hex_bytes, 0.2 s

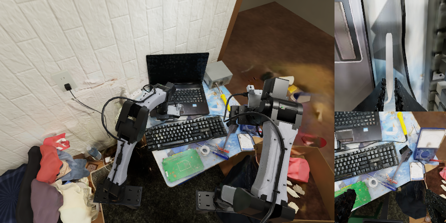R 299 588 351, 0 89 46, 100 3 -5, 94. L -18 881 513, -1 100 0, 3 0 -100, 14. Camera 898, 1 84 54, 100 -1 0

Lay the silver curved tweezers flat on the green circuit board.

8008008008008008000007F8800800800800800D72
